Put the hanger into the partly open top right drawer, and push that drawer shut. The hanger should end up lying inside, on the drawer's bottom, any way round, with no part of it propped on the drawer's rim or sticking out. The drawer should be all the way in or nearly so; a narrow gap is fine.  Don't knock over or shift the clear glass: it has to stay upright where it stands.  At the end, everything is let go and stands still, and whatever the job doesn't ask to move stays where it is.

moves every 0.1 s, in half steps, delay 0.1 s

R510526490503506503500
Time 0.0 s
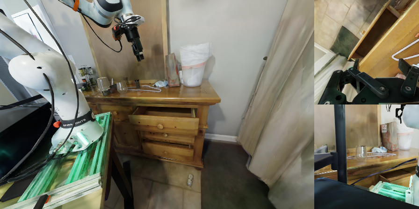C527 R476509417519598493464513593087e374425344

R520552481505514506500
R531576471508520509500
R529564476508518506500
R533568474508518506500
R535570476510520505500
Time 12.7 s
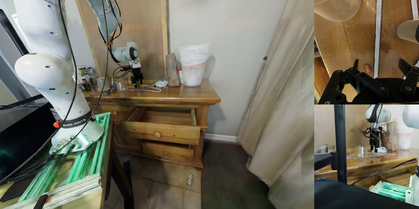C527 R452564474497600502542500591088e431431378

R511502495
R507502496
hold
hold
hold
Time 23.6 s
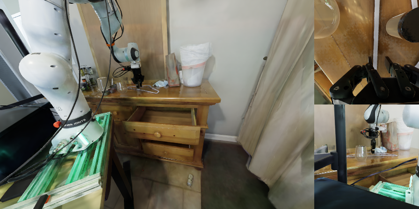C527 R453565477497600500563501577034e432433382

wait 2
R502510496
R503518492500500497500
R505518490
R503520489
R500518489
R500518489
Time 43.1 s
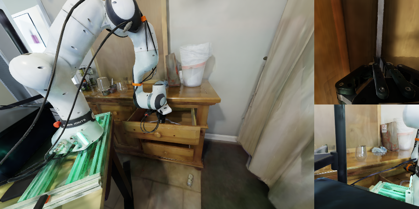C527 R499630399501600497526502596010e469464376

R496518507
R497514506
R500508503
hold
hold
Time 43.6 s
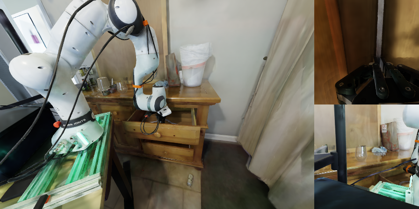C527 R499633400500600500527500596010e470466377

R500496500
R500496500
R499496499
R499496499
R499496499
R499496499
R499496499
R499496499
R499496499
R499496499
R499496499
R499496499
R499496499
R499496499
R497496500
R497498500
R497498500
hold
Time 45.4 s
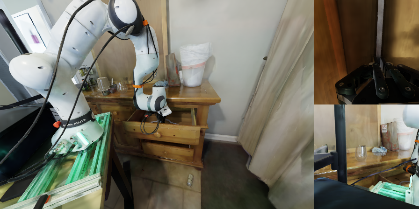C527 R499633401501600500527500596010e470466377

R499500499499498501516
R499500499499498501516
R500500497499498501516
R500500497499498501507
hold
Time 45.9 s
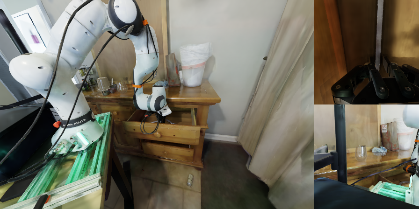C527 R499632400500600500527500596027e470466377

hold
hold
hold
hold
hold
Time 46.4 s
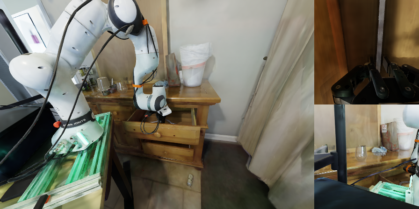C527 R499632400500600499526501597027e470466377

hold
hold
hold
R500464500
R500424500
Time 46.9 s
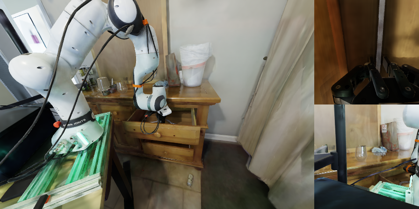C527 R499632400500600499526501597027e470465375

R502386493
R502360482501502501500
R504346461504502507500
R508342444505502511500
R513350420508500514500
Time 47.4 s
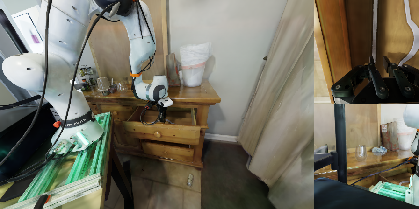C527 R501614400498600500527500596027e464451363

R517362407509500513500
R519384392511500515500
R519402386512500516500
R514436421510500510500
R508466459507500504500
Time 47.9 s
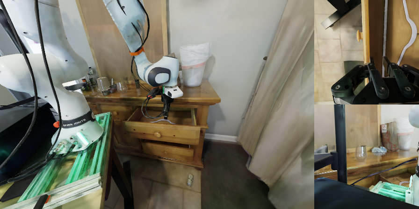C527 R506590381487599506527498596027e451436342

R502488496
R498498515
R499498517
R504498513
R507498507
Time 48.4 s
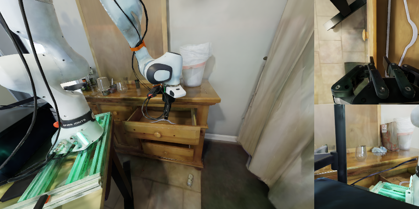C527 R506587377485598508526496596027e448434339

R507498504
R508498503
R508500503
R507500502
R504500502
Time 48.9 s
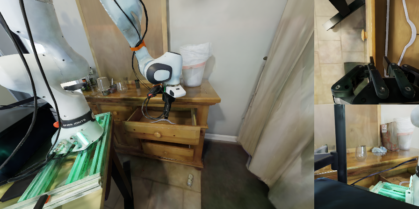C527 R506587378485599509527496596027e448434339

hold
hold
R502502496
hold
hold
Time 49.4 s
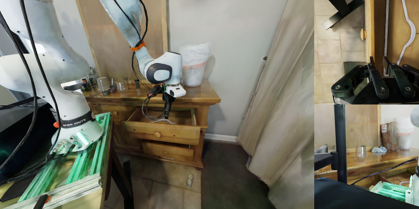C527 R507587378486599509527495596027e448434339

hold
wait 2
R505508473506502500500
R512518445513502499500
R514522433516502499500
R514538424521500499500
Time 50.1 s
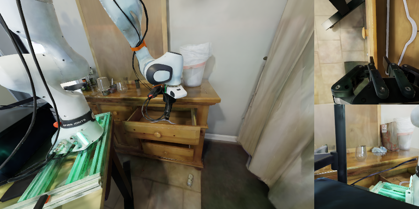C527 R508587374487599510529494596027e448435338

R511554427524500499500
R507552452523498501500
R505572473523498501500
R507586493523498501500
R508582506520498501500
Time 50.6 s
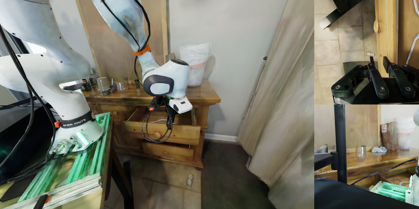C527 R509594361488597519531486594027e451439328

R511590512521498499500
R511594515520498498500
R515582527521498496500
R518568540521498496500
R521546552521498496500
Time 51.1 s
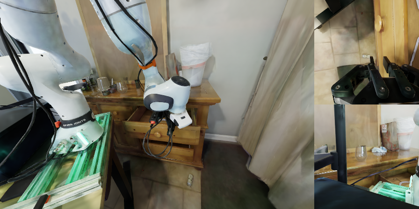C527 R509607362488595528533477592027e459449320

R524530557521498494500
R527518570524498494500
R528512583527500494500
R532510596531502493500
R536510614534504490500
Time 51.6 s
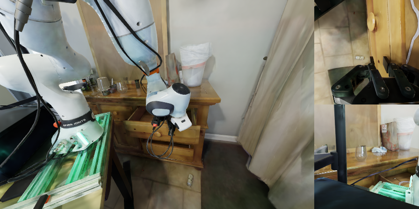C527 R512611370490593535533469589026e463457317

R538510620534504490500
R540510627536504491500
R541508629537504490500
R541506623536504491500
R541506623537506490500
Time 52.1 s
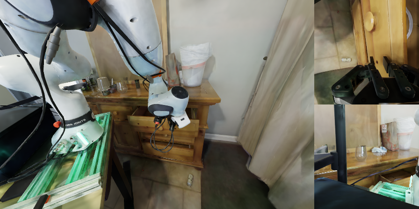C527 R516613387495588548533456584026e467466313

R541506623538506491500
R540504619537506490500
R540502616536506491500
R539500609533506491500
R538498599530506494500
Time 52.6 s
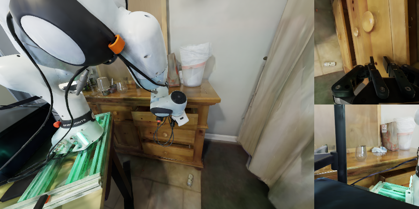C527 R520614404500580560533444576026e471478311

R535496585527504494500
R533496573521504494500
R530494565517502495500
R528494556514502495500
R527494552511502495500
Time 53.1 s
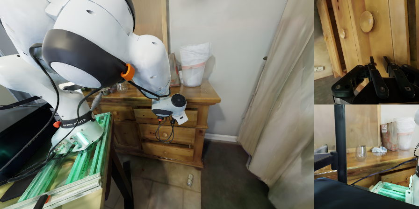C527 R523615414502574567533437570026e474487310

R525494548510502496500
R525492545510502496500
R525492545510502496500
R525492542510502496500
R523492536510504496500
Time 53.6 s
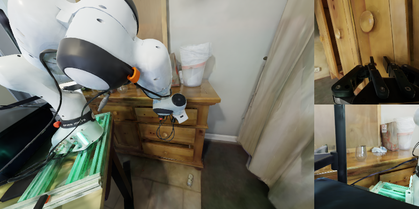C527 R524615418502574568532436569026e475489313

R520492530509504497500
R519492526509504497500
R519492523509504497500
R519492523509504497500
R518492522509502497500
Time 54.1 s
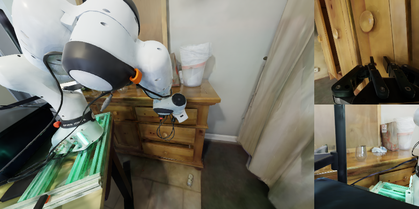C527 R525615420502573568533435568026e476490313

R515494516506502497500
R510496507
R504496504
R503494506
R495488483
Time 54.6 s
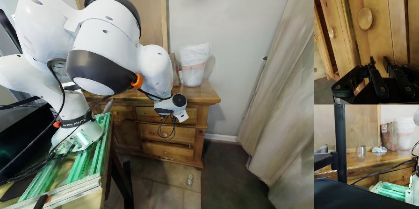C527 R526615422504572570533433567026e476492313

R489480461
R483462444497498500500
R473446427491496503500
R460428417484494507500
R452412411476490509500
R445402406468488513500
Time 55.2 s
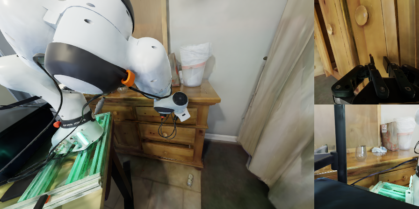C527 R529607417506570571533431565026e472487309

R442398403464490514500
R443426416467492514500
R446458430473496512500
R450486443478498512500
R453502453484498509500
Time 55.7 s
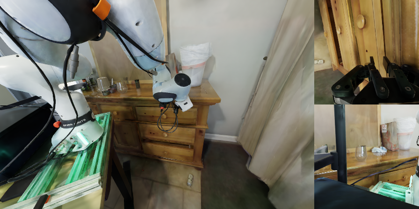C527 R527592410502577564531439573026e466467310

R460508458487500509500
R466508461488500508500
R474506461488500508500
R487500468490500504500
R496496479493500501500
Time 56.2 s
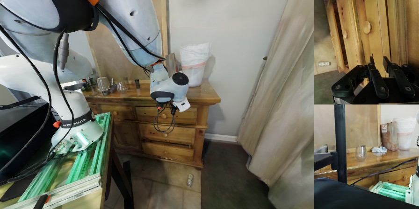C527 R522593406499579561533443575026e464463311

R502496490
hold
R503502503
R503504506
R503504506
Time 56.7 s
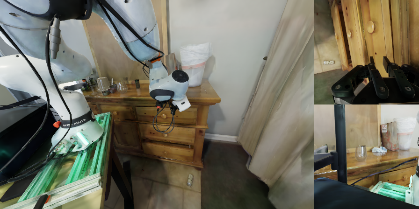C527 R521593403498581558533446577026e463460312

R504504507
R504504507
R504504507
R503504506
R503504506
R504504504
R506502503
R507502502
R507500502
R504500502
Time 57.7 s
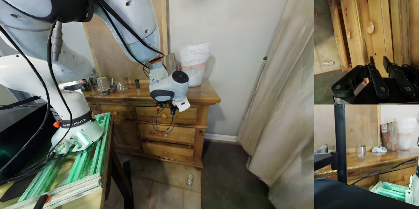C527 R521593404498581559534445577026e463461312

hold
hold
hold
hold
hold
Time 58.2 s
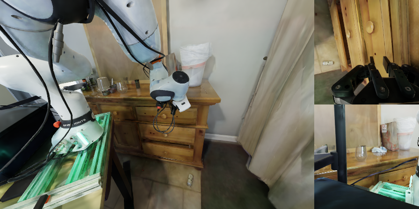C527 R521593404498581559533445577026e463461312

hold
hold
hold
hold
hold
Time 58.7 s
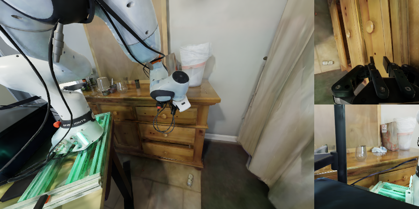C527 R521593404499581559533445577026e463461312

hold
hold
hold
hold
hold
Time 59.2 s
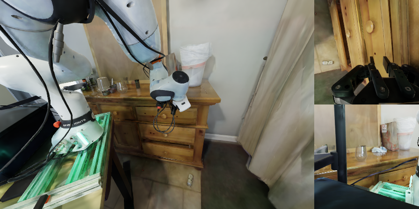C527 R522593404499581559533445577026e463461312

done
